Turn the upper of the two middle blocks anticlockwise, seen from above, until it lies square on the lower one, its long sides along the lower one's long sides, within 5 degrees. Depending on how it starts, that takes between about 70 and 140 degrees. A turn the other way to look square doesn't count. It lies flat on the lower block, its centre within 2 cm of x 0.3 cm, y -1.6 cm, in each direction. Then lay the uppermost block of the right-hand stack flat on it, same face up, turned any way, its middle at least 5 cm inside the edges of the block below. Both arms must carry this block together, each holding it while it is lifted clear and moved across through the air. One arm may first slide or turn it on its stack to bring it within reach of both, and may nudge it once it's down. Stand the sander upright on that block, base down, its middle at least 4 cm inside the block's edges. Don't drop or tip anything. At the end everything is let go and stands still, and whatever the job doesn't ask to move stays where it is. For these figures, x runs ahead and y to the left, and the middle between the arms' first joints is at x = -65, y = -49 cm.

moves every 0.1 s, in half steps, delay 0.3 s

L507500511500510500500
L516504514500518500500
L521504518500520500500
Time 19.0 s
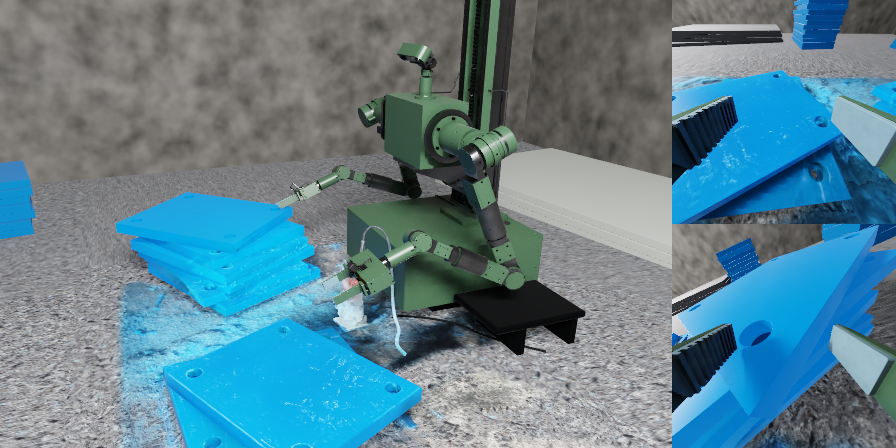C520 R442684797413537467478531593086e580683850 L494683607412538470467499594086e632691649

L517504511500514500500
L516506510498514499500
L517504517498518499500
L521504518500520500500
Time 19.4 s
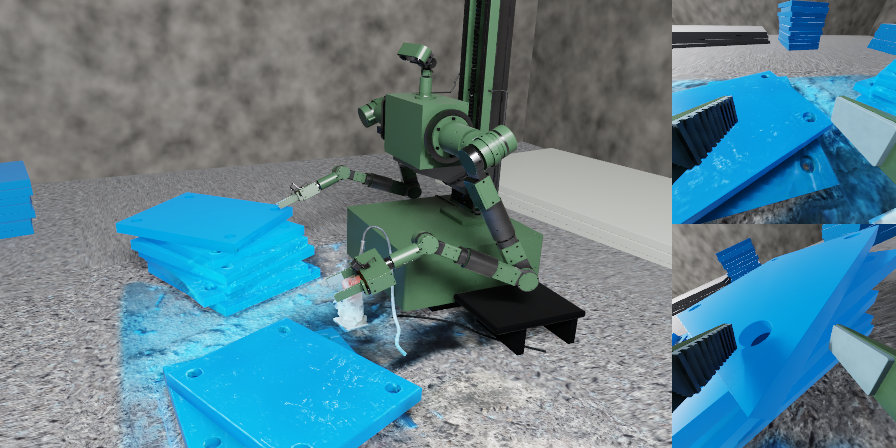C520 R442684797413537467478531593086e579683850 L497683612409537482480498598086e640687639

L517504513500516500500e536464432
L515504512498516499500e532460431
L518504515498518499500
L519504518500520500500
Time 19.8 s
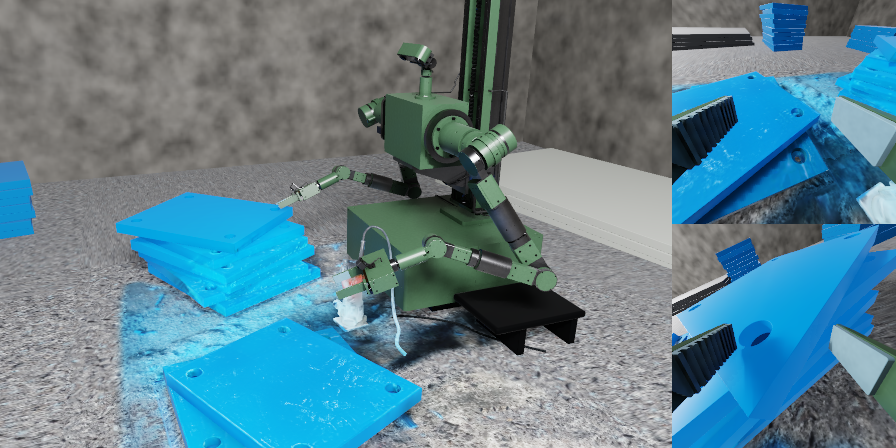C520 R442684797413537467478531593086e579683850 L500683616407535494493498600086e648681627

L515504512500516500500
L515504512498516499500
L518502515498518499500
L519504518498520499500
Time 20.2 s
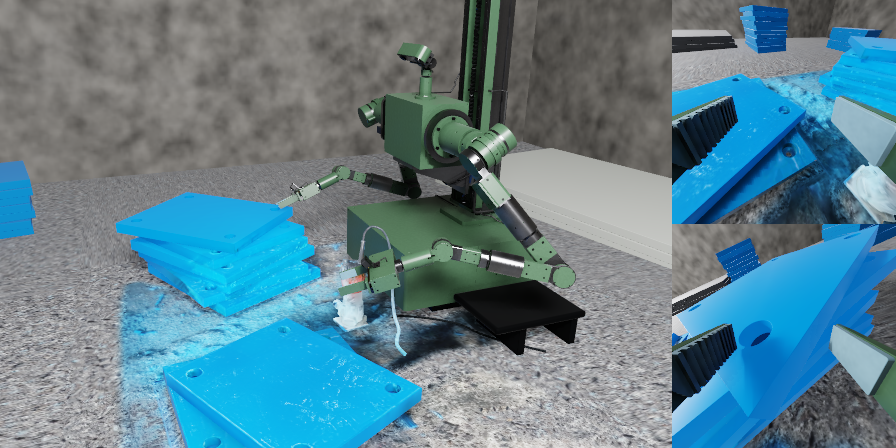C520 R442684797413537467478531593086e579683850 L503682621406534507507497600086e654672613

L513504511498516499500
L513504511498516499500
L517502517500518500500
L518504520500520500500
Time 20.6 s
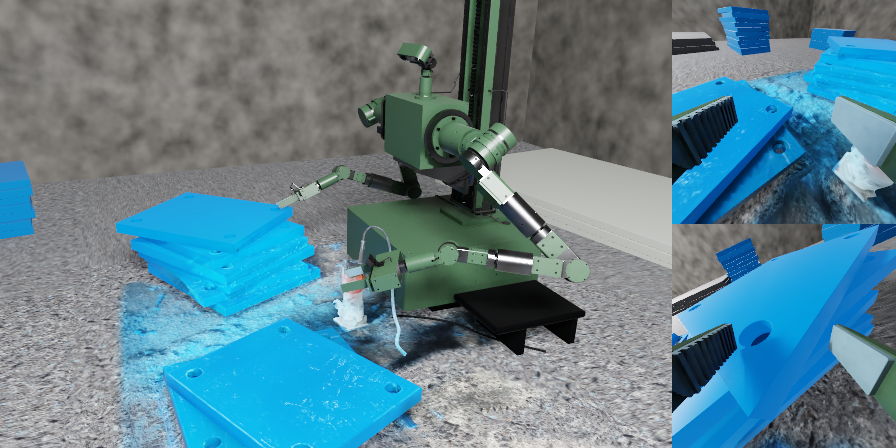C520 R442684797413537467478531593086e579683850 L506682625407533518518497598086e656663602

L513504511498516499500
L513504511498516499500
L515502516499518502500
L518502520497520501500
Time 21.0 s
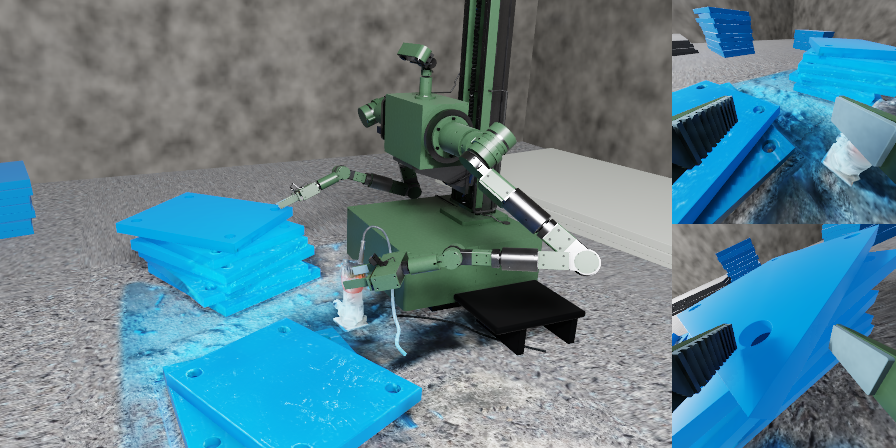C520 R442684797413537467478531593086e579683850 L509682629411532532532497595086e655650587

L514502514498516499500
L512502513498516499500
L515502516499520502500
L517502519499522502500
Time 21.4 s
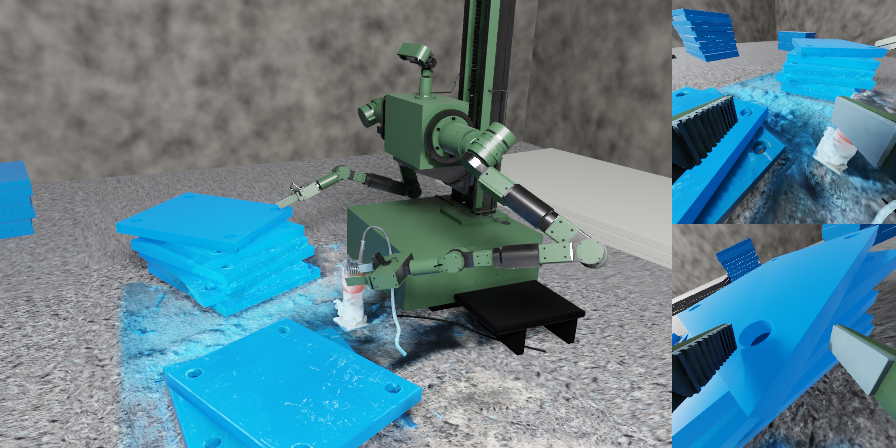C520 R442684797413537467478531593086e579683850 L512681633415530543544498590086e651638576

L512502513498516499500
L510502512498516499500
L513502517497518501500e460460470
L515500518497520501500e457460472
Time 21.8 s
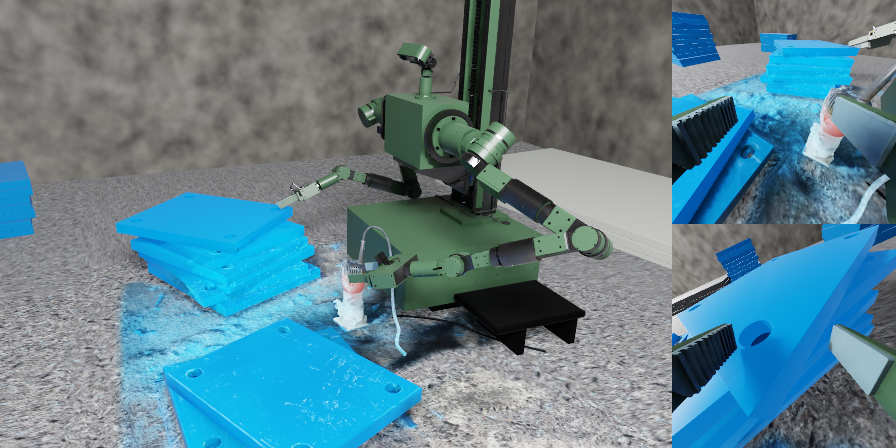C520 R442684797413537467478531593086e579683850 L515682638421530554557498582086e643627567

L510500512499516502500
L510500512499516502500
L513500517497520501500
L513498517497522501500
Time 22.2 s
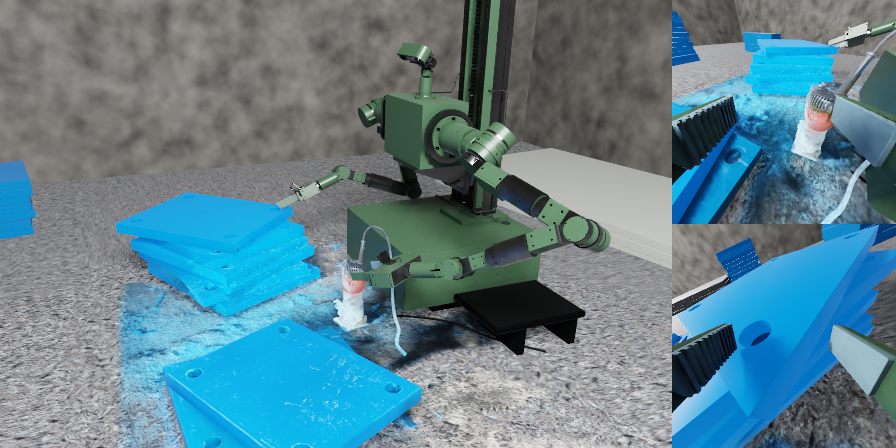C520 R442684797413537467478531593086e580683850 L519682642429528564566497575086e635620561

L507498509497516503500
L505502510497516503500
L511506517499520502500
L509502516499522504500
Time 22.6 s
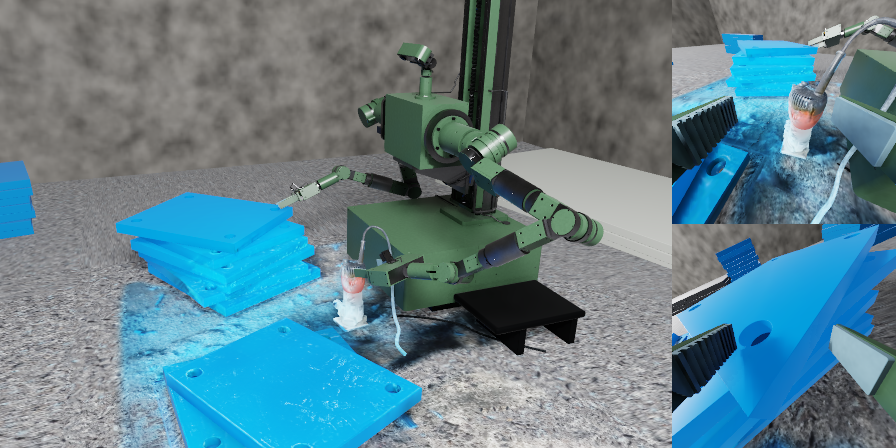C520 R442684797413537467478531593086e580683850 L522682647438528574576498565086e627616558

L502502507497514503500
L497510503497506503500
L499522504499504502500
L498524506499504502500
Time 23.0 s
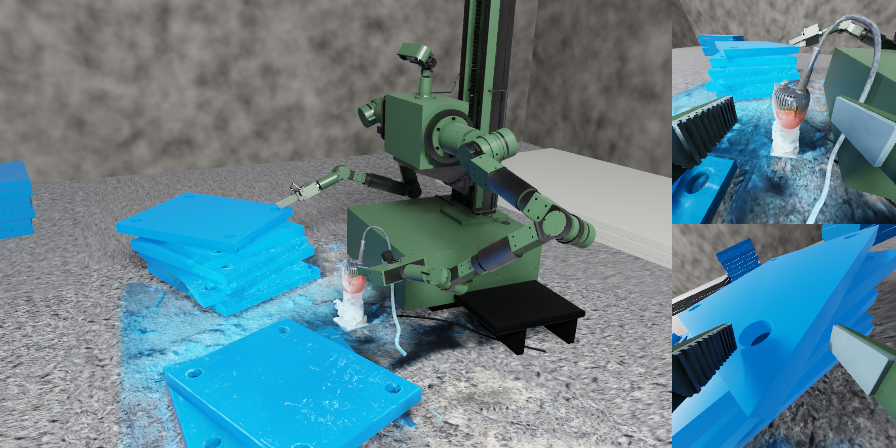C520 R442684797413537467478531593086e580683850 L525683651449527582585499553086e623617557

L496522505497504501500
L497520503
L496520501
L494520498
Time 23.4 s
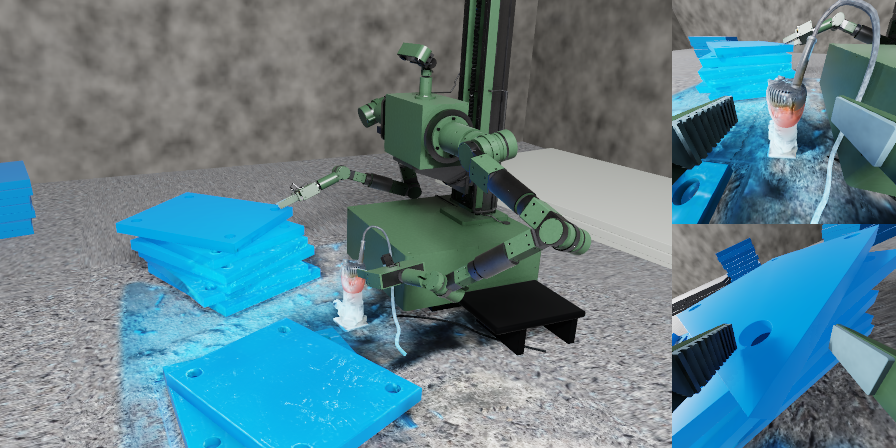C520 R442684797413537467478531593086e580683850 L525687653451526583586499551086e622621558

L495518496
L495516496
L495514496
L493514495
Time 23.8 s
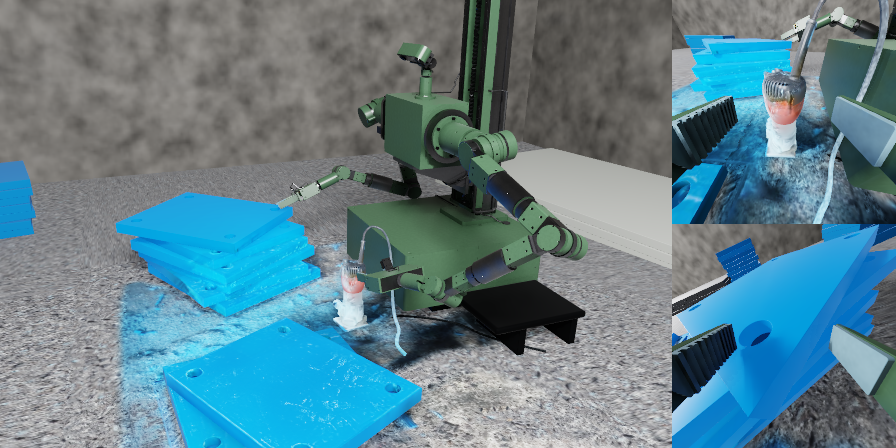C520 R442684797413537467478531593086e580683850 L525691654452526584586499550086e622626559

L496514494
L496512494
L496510494
L495510496
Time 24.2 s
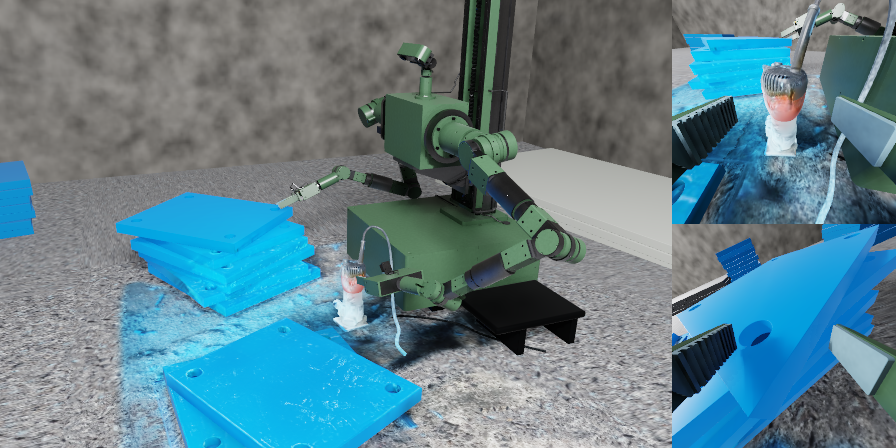C520 R442684797413537467478531593086e580683850 L525693655452526584587499550086e622628559

L495510496e506516507
L494510493e506516507
L496512494
L496512494
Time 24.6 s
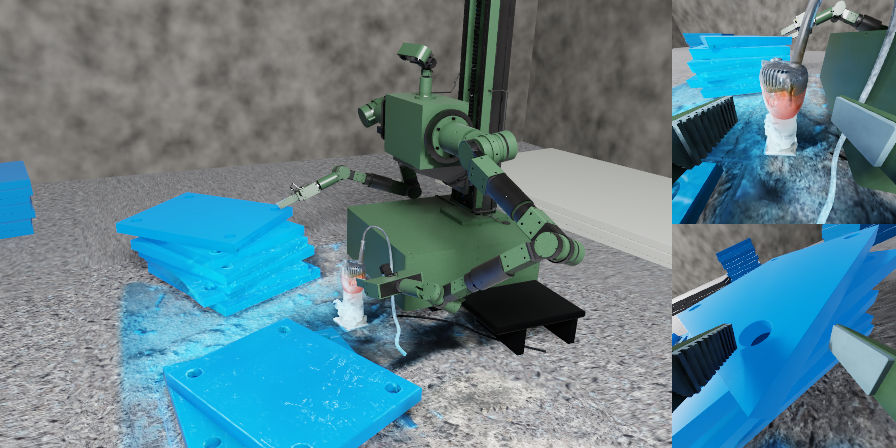C520 R442684797413537467478531593086e580683850 L525695656452526584587499550086e622630560

L496510494
L496510494
L496510494
L496508494
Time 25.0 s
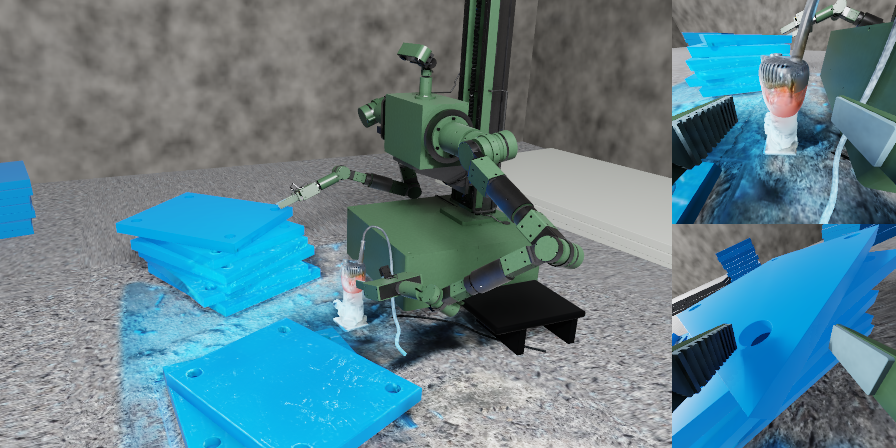C520 R442684797413537467478531593086e580683850 L525697656452526584587500550086e622633561

L494506493
L495502492
L496502492
L496502492
